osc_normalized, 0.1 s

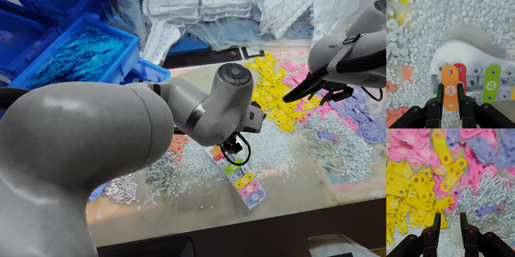R 533 -475 106, 1 -1 -100, -66 -75 0, 35. L 436 -142 56, -5 -2 -100, -90 -43 5, 25. Camera 154 -2 790, 44 -7 -90, -16 -99 0

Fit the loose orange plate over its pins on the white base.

[0.001, -0.005, 0.002, 0.000, 0.000, 0.000, 0.22, 0.000, 0.000, 0.000, 0.000, 0.000, 0.000, 1.00]
